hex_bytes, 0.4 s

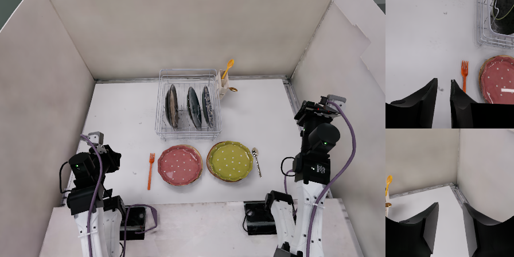R 391 587 447, 29 -8 95, 96 1 -29, 36. L -299 769 348, 7 46 89, 97 -23 4, 18. Camera 968, 0 86 52, 100 1 0

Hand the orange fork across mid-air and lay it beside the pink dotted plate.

7FC7F48038008008009AA7FE80D7FD7FF80C802CBB
